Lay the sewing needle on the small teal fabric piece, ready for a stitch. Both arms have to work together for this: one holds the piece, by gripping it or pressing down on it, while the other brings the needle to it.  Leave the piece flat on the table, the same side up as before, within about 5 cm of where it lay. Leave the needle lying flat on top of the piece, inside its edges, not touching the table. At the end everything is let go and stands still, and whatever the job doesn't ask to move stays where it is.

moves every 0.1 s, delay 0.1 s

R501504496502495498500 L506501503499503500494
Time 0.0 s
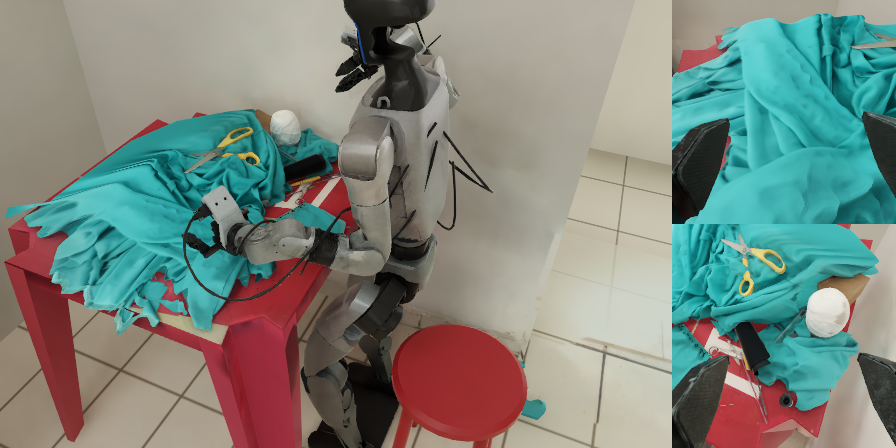C540 R501659565421561498503506600083e560654544 L435682465428527564566497575082e514677438

R501508492505491496500 L512503506497506499494
R501513488508485494491 L518503509496509499488
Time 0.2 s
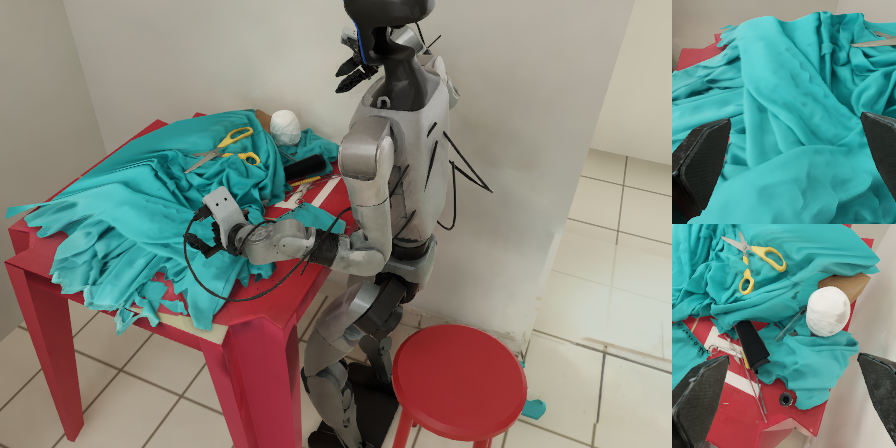C540 R501660564422562497501505600083e561654544 L436683466429528565567497574079e514677437

R501514486509482493491 L520503511495510500491
R501515485510480492489e514489499 L522504511495511499487
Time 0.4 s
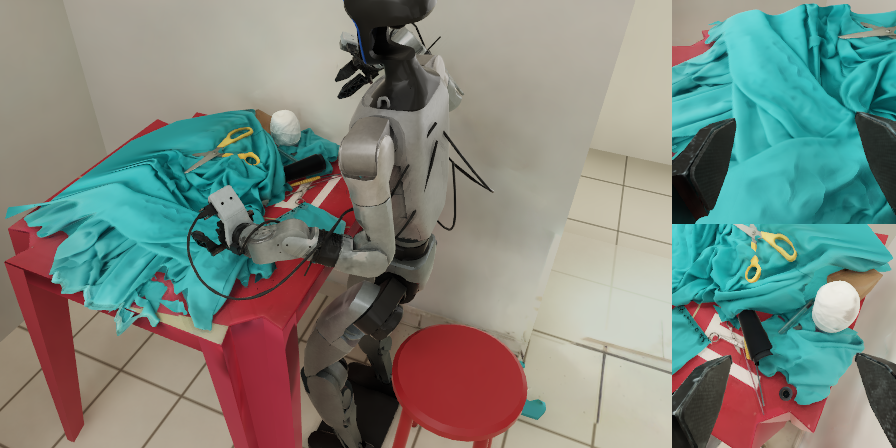C540 R502664561426567492489500599075e563653543 L440684468434531569572498570069e516676436

R501515485511480492493e514486501 L523503512494512500491
R500515483510479493491 L523502512494512500487
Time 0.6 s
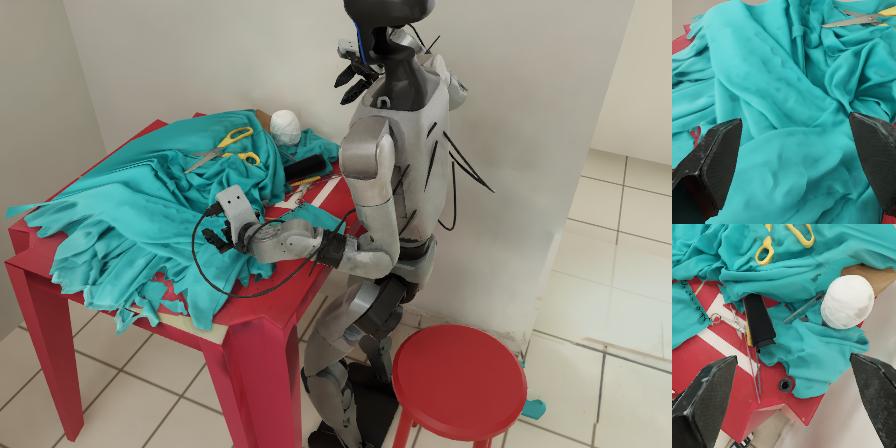C540 R503667559432572488478495597069e565651543 L445685470440534572577499564061e518676435

R500515483509480494494 L523503511495512500491
R501515484509480493492 L523503512495512499487
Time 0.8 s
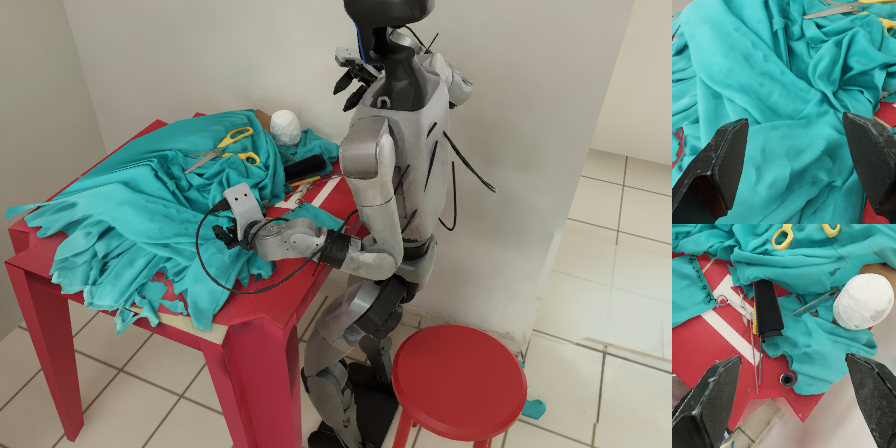C540 R503670556436575483466491594064e567649544 L449686472445537575581501559053e520675433

R502516485510481493494 L523504511495512499491
R502516485510481492491 L523505511494512499487
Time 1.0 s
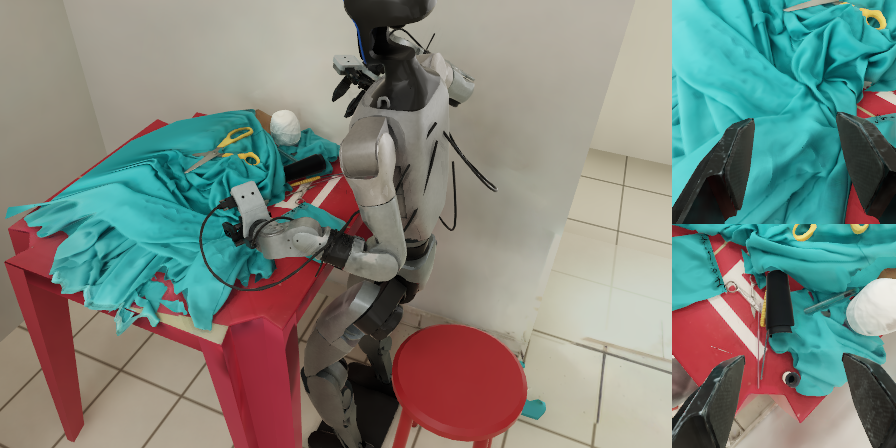C540 R503672554440578482458489590061e568648544 L452686474449539577584502554047e521675432

R502516484510480492494e502485507 L523506511494511499491
R502516484511480492491e500484508 L523505511494511499487
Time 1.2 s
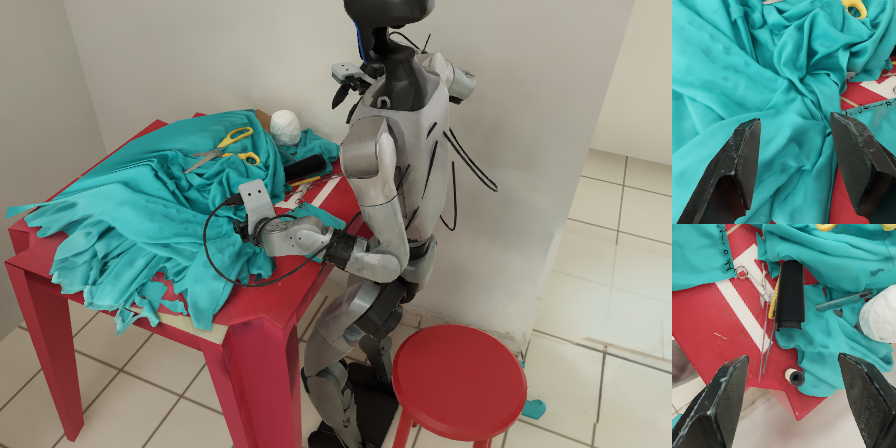C540 R504675551449583480445486582054e568645545 L457688476457542580588503547037e522674430

R502516484510480493494 L524505511495512499491
R501516483509480493491 L524506510495512499487
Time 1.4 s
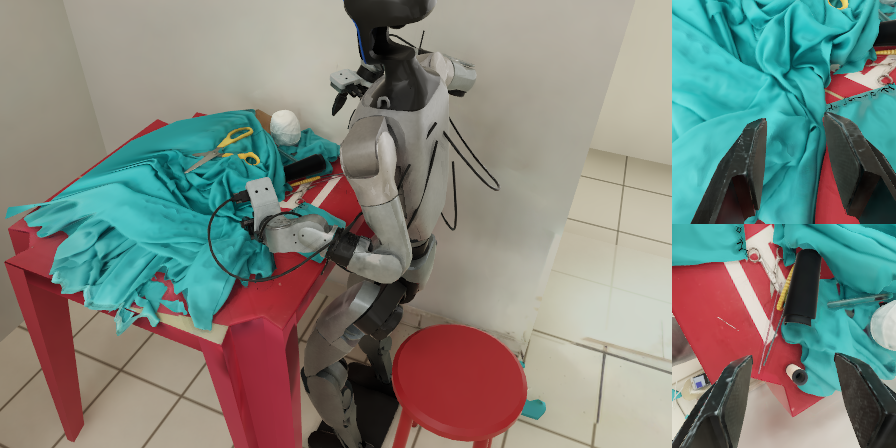C540 R504679549456587479435485574049e568643547 L461689478463545581591503540029e523673429

R502516485510480493494 L523507510494512499491
R502516485510480493491 L522509510494511499490
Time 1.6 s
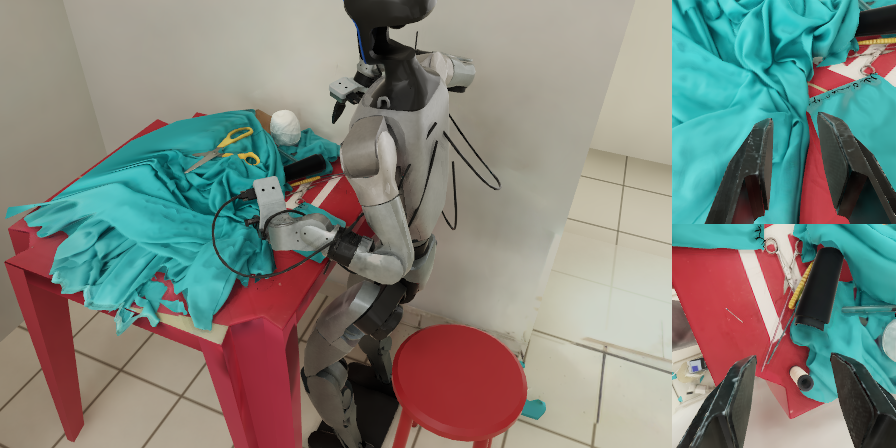C540 R505681547461589479428484567045e567642548 L464690479467547582593503535023e523673428

R502516484509480493494 L522511509494511499494
R502516484509480492492 L522514509495511498493
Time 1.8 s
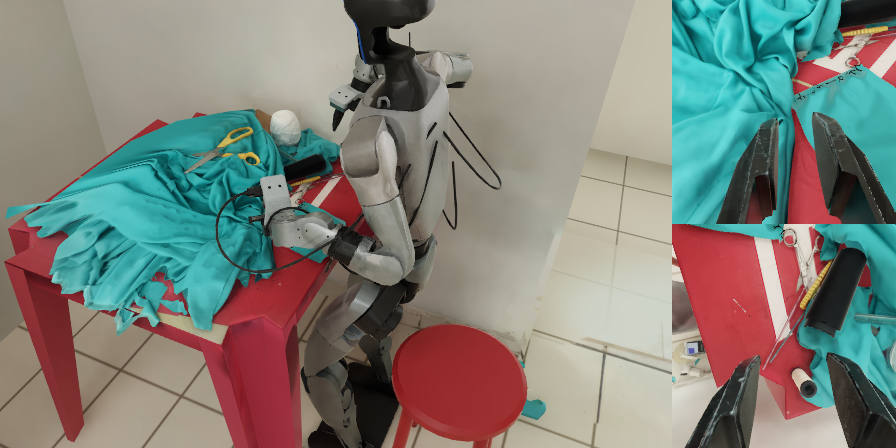C540 R505684545467592480420484558040e565640549 L468691481473550582596504529017e523672427

R503517484509481492494 L521515509495512499500
R504518485510481492491 L520518508494512498500
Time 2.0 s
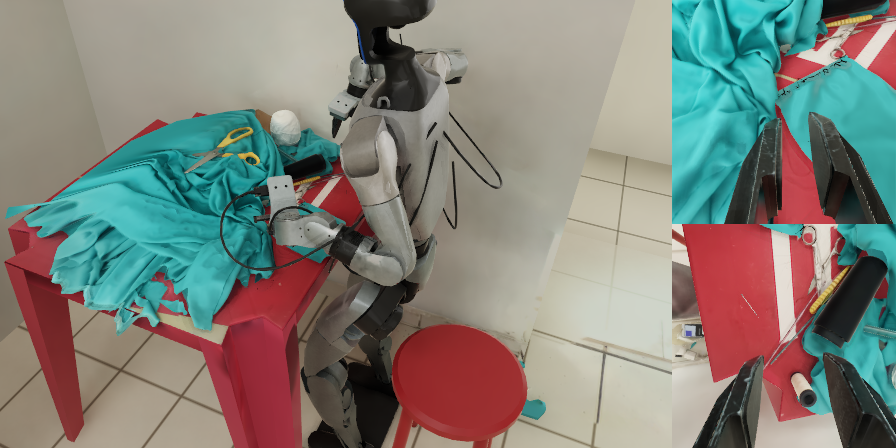C540 R505686542474595482413485547035e562639551 L472693483479553582597504522013e524672426

R506519484510481491494 L520519507494512498500
R506519485510481491492 L520519507494512498500
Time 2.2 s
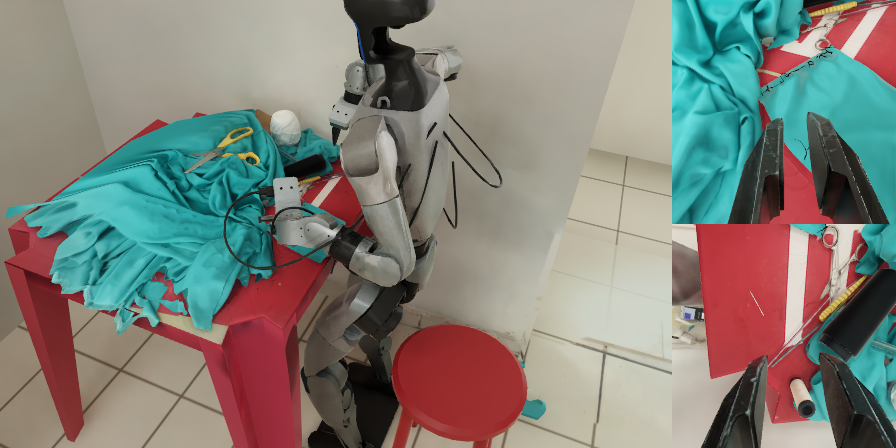C540 R505690539481597486406486532029e558639553 L476697485487556582599503513012e523672426

R507518486509482491494 L519518507494511498500
R506513490506488493500 L514512505496507499500
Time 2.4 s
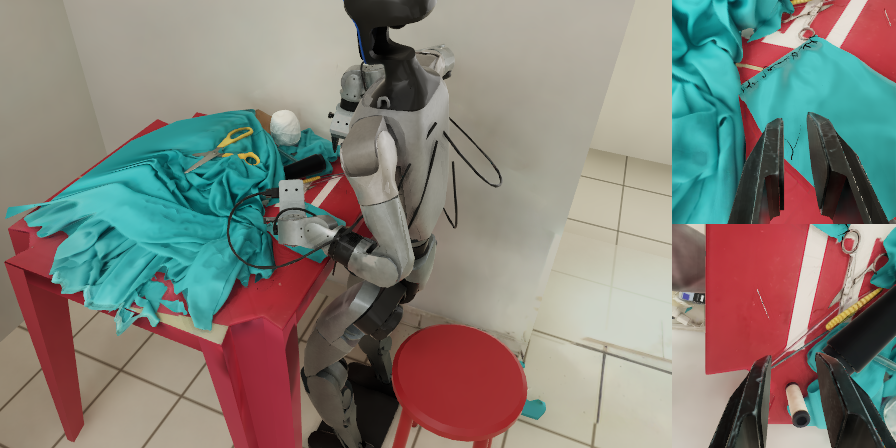C540 R506693537487599490403489521024e554640554 L479700486493559580600503506012e522672425

R505510491505489494494 L512511504497506499494
R503509491505490495494 L511510503497506499494
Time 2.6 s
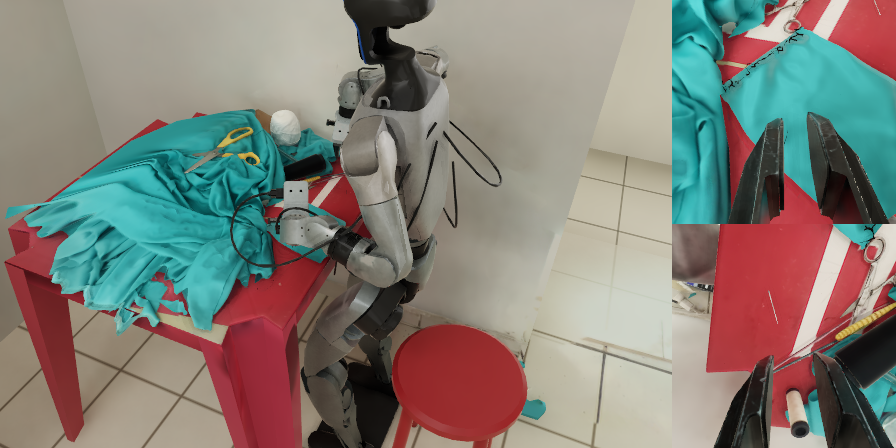C540 R506694536491599492402492516023e552641554 L481701487496560580600502504010e522672425

R502508491505490496500 L511511503497506499500
R502507493504492497500 L509509503497505499500
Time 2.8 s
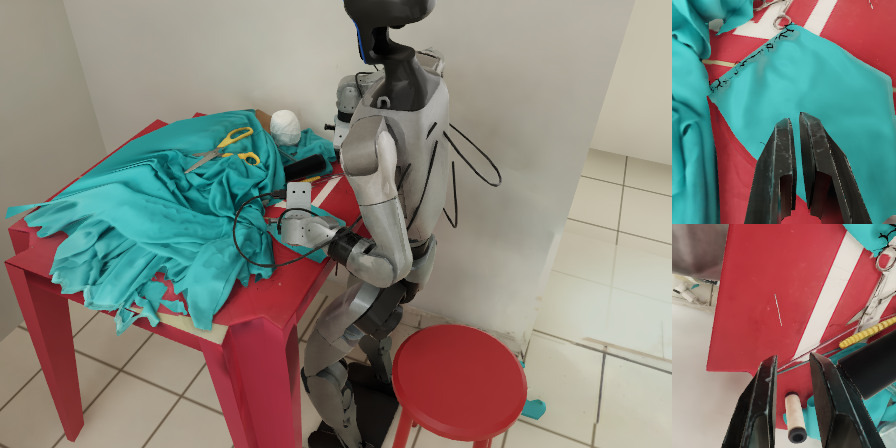C540 R507696534495600495400495508018e550643554 L483703488500562579600502499002e522672425

R502506495503493497500e489499502 L507507502498505499496
R500505495503494498500e488498503 L506506501498504500500
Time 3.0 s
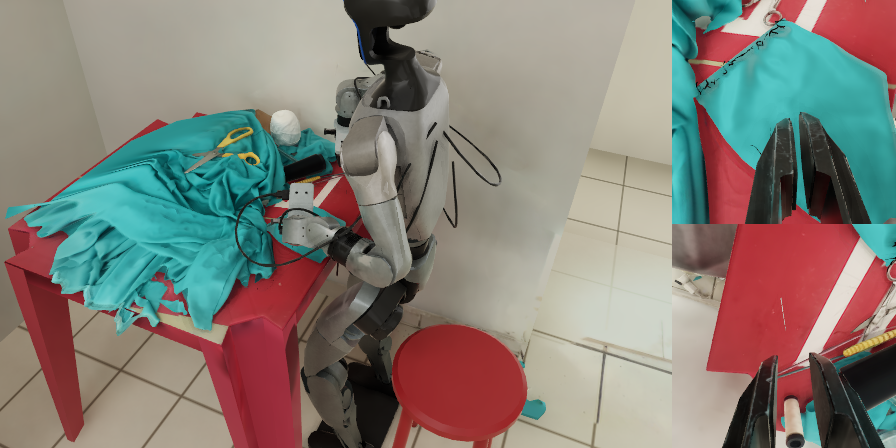C540 R507697533497600496400497503018e548643554 L484704488502563578600501497000e521672425

R502505496503494497500 L506506501498504500500
R504506495502495497500 L506506501498503500500
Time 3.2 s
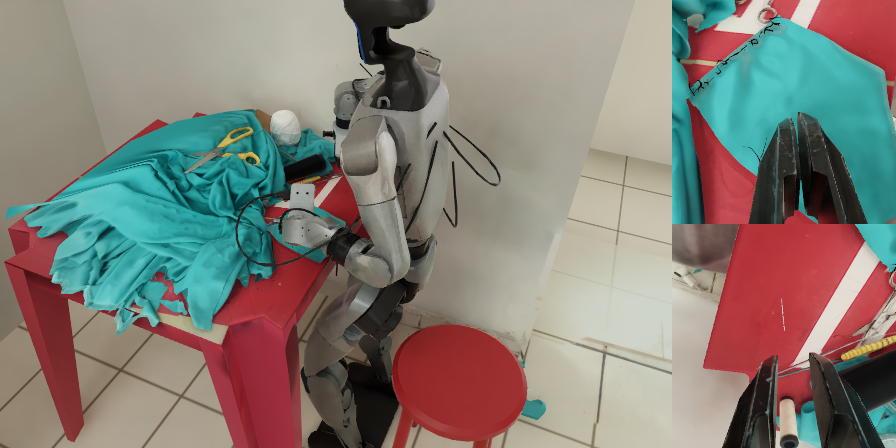C540 R507698533498600498400498501018e546643555 L485705488503563578600501495000e521672425

R501505495502495498500 L506506501498503499500
R499503497502496499500 L504505500
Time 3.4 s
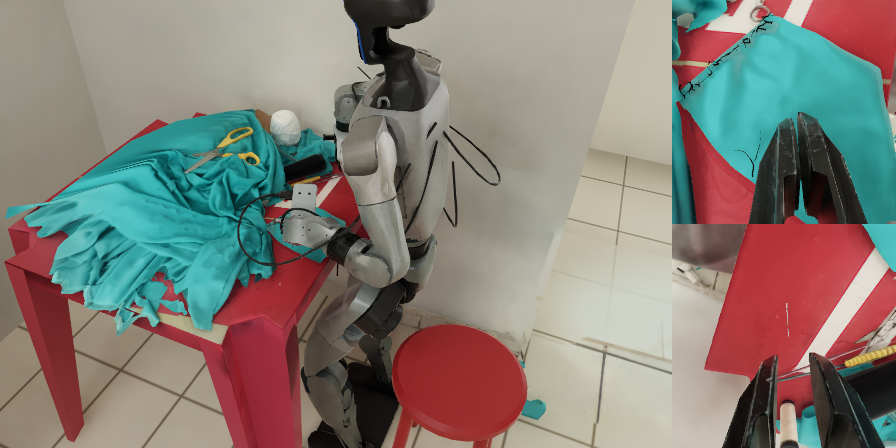C540 R508699532500600499400500498018e545643555 L486706489505564577600501493000e521672425

R498501499 L503503500
R499499499e495496502 L501502499
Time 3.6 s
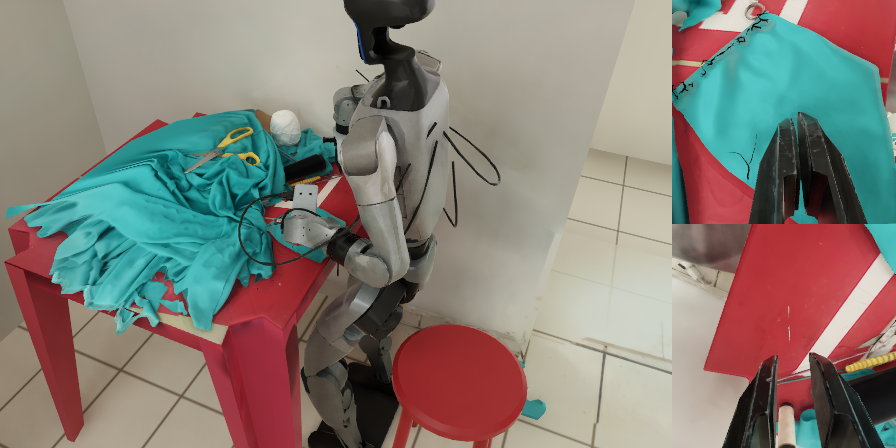C540 R508700532501600500400501496018e544644555 L487707489506564576600500492000e520672426

R498499499e496496502
R500499498
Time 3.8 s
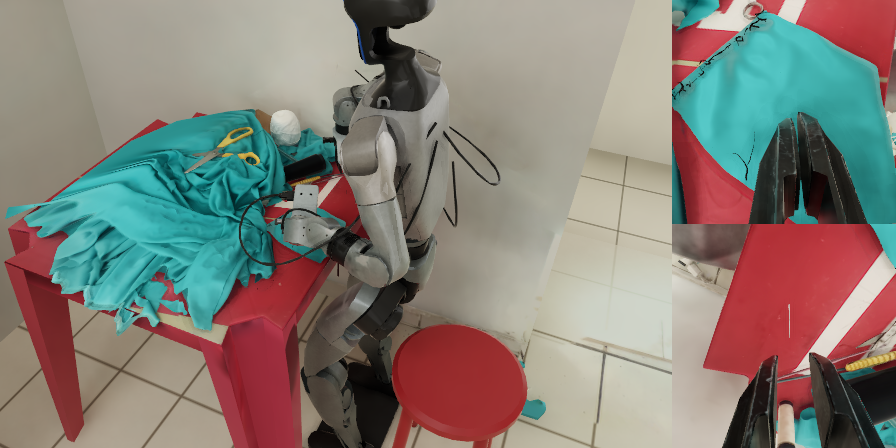C540 R508699532501600501400501495018e544644555 L487707489506564576600500492000e520672426

R501499497
R499498498
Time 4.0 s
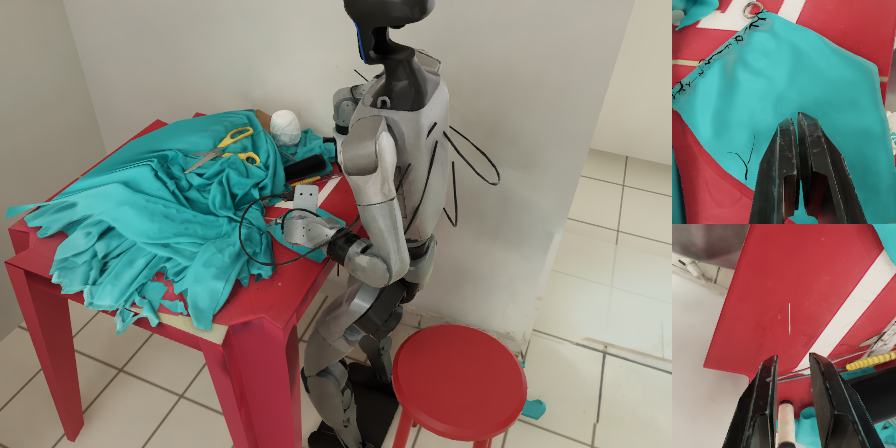C540 R508700532501600501400501495018e543643555 L487707489506564576600500492000e520672425

R499499499
hold
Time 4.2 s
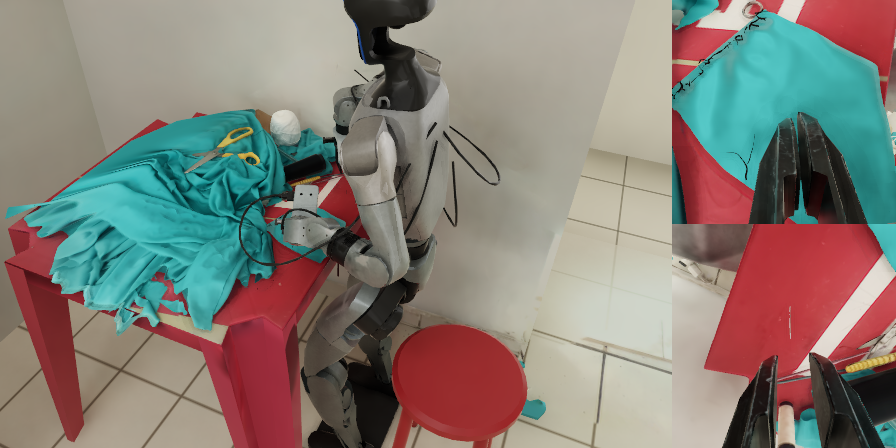C540 R508699531501600501400501495018e543643555 L487707489506564576600500491000e520672425

hold
hold
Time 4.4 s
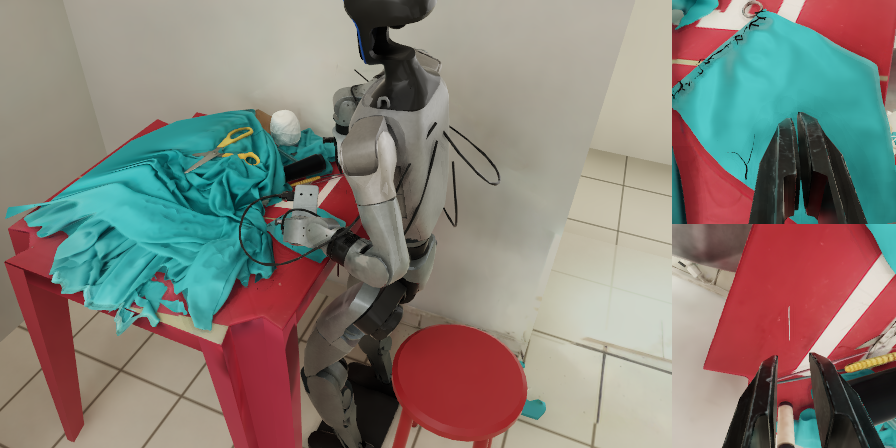C540 R508699531501600501400501495018e543643555 L487707489506564576600500491000e520672425

hold
hold
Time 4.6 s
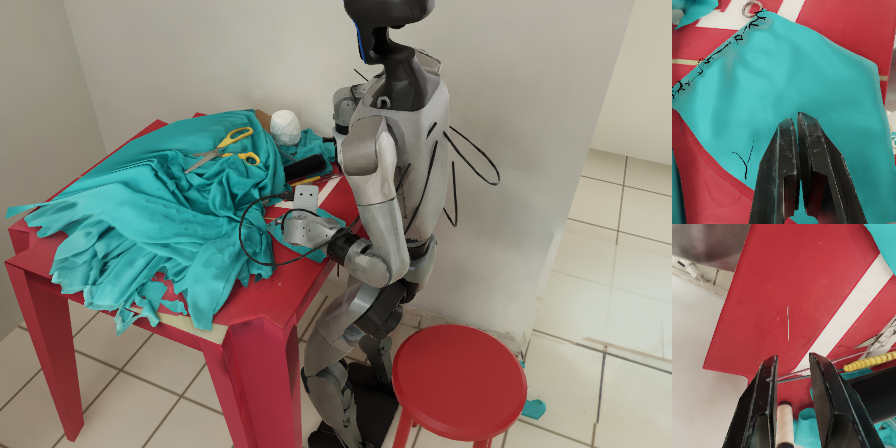C540 R508699531501600501400501495018e543643555 L487707489506564576600500491000e520672425

R500502500 L500501499
R500505500 L499503498
R500506500 L499503498
R500507500500500500495 L499503498
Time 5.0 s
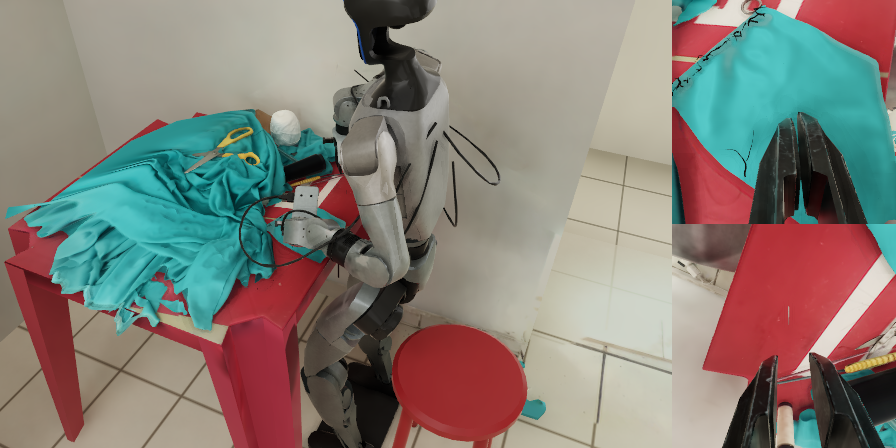C540 R508700531501600501400501495018e543643555 L487708488506565576600500491000e520672425

R501508500500499500495 L500503498
R501508500 L500503498
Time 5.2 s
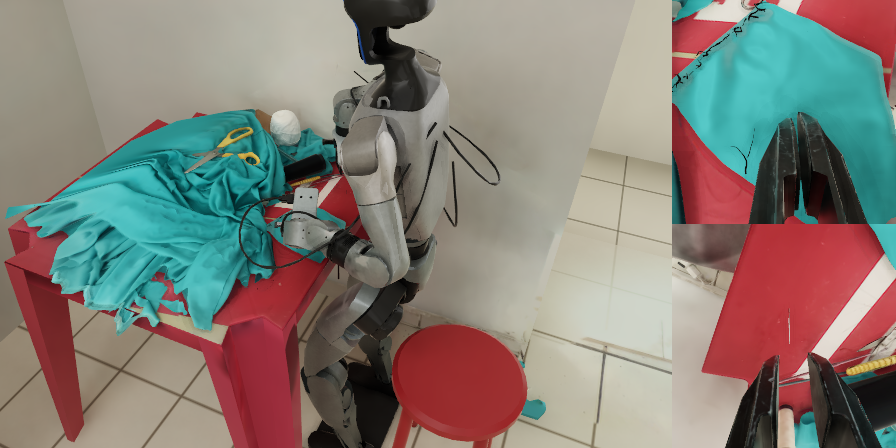C540 R508701531501600500400501495014e543644555 L487709488506565575600501491000e521672425

R500508500 L500503498
R500508500e496500500 L499502499
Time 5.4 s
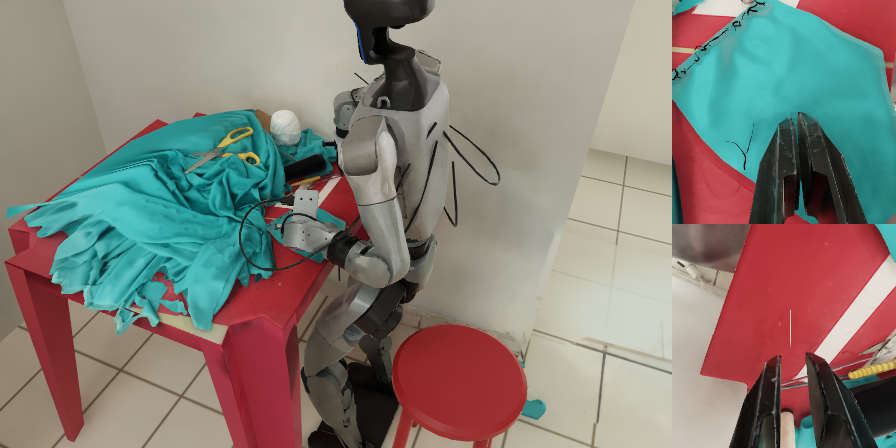C540 R508702531501600500400501495014e543644555 L486709487506565575600501491000e521672425

R500507500e496500500 L499502499
R502508500 L500502499
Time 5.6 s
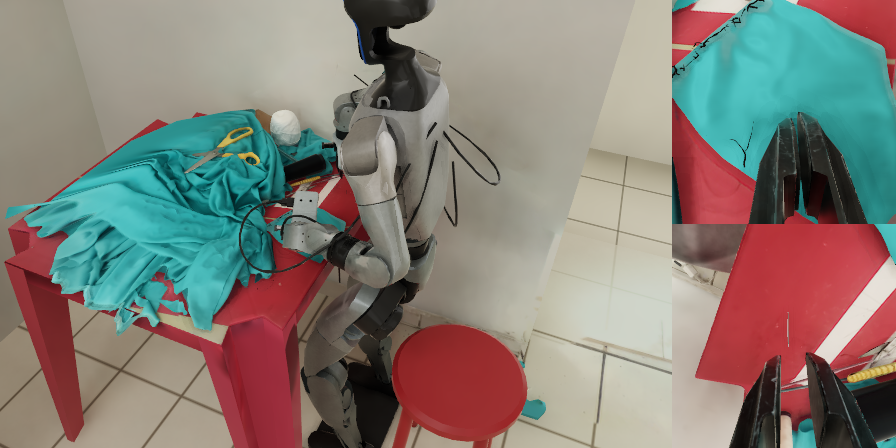C540 R507703531500600501400500494014e543644555 L486710487506566575600501491000e521672425

R502509500 L499503499
R501508500 L499502499
